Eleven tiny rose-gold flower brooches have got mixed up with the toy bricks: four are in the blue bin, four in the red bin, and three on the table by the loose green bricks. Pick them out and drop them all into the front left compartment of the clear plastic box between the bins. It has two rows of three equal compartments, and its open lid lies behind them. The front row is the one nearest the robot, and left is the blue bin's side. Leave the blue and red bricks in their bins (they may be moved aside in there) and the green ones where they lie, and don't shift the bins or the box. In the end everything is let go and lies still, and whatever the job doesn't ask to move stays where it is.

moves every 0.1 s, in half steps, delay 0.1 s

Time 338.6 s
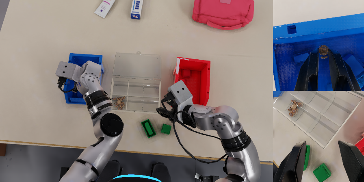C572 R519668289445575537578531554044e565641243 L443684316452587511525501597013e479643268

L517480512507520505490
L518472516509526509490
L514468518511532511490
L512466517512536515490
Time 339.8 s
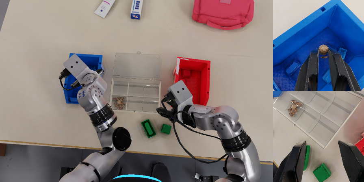C572 R519668289445575537578531554044e565641243 L449673322456571556574493567013e481652261

L510482503517540512490
L514484502519540510490
L514486498519540510490
L518486498519542508490
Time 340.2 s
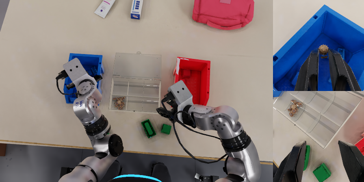C572 R519668289445575537578531554044e565641243 L449671321465561571587495548013e474660257

L517488490517542508490
L518488484517542508490
L521488475517542506490
L520490467515542506490
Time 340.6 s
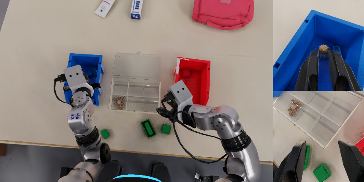C572 R519668289445575537578531554044e565641243 L450669319479552583597497526013e465666251

L523488459513542505490
L523486453511542505490
L526486449509542505490
L526490443507540505490
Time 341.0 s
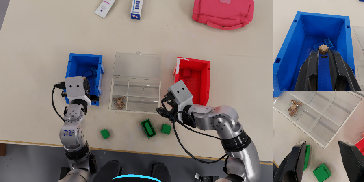C572 R519668289445575537578531554044e565641243 L454667313499545589600501500013e455669243

L532496444503540506490
L534498446499540506490
L539506453495538509490
L539516457491536509490
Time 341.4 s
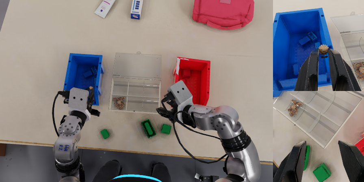C572 R519668289445575537578531554045e565641243 L461666304521545587596506474013e447669237

L542522467487536510490
L541524475485536510490
L541524487483534512490
L538526496481532512490
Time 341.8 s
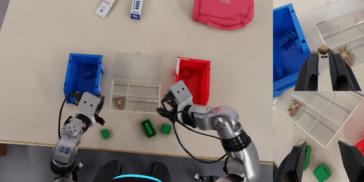C572 R519668289445575537578531554045e565641243 L470669299538552577586511450013e441667237

L533526504480530514490
L527528507478528517490
L521530510478526519490
L519530508476524521490
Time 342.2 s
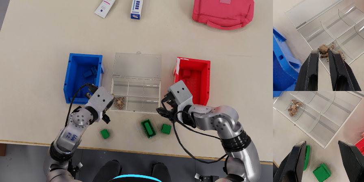C572 R519668289445575537578531554045e565641243 L478672300547563562572514432013e438661246

L515532506476522523490
L510532503476518523490e491454545
L500526498482510514490e491466525
L498520496487504510490
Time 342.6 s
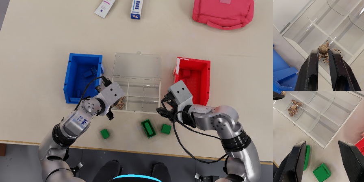C572 R519668289445575537578531554045e565641243 L482677300544577545557515419013e437654255

L498516498491502507490
L496512500493502507490
L494510501493502505490
L494508501494500505490
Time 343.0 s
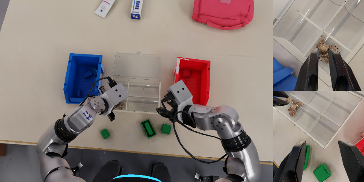C572 R519668289445575537578531554045e565641243 L483681299540583538552514415013e437651258

L494508503494500505490
L494506503e493486505
L494500505498496498514
L496494504499496494509
